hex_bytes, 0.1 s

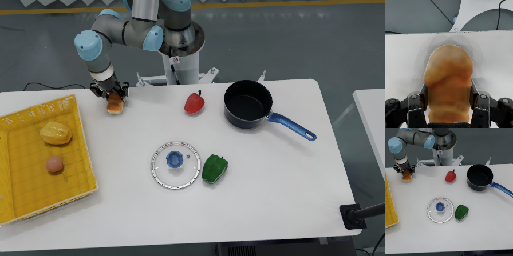R -312 875 562, 0 100 0, 100 0 0, 54. Camera 895, -1 90 44, 100 1 0

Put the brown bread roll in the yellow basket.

7EC7EC72A800800800D89
